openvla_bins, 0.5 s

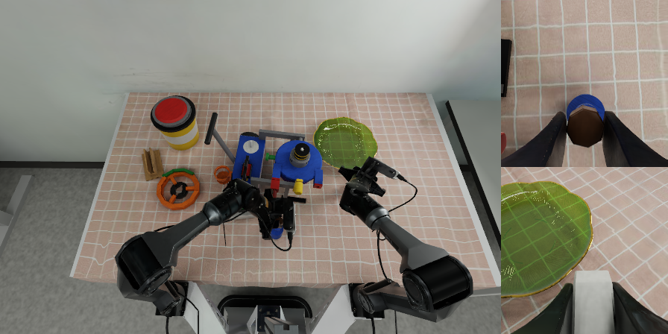R 370 23 886, 47 -25 85, 81 52 -29, 25. L 81 163 821, 43 45 78, -8 88 -47, 26. Camera 947, -2 -47 -88

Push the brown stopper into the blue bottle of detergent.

128 129 130 127 128 128 0 129 130 128 127 128 128 0
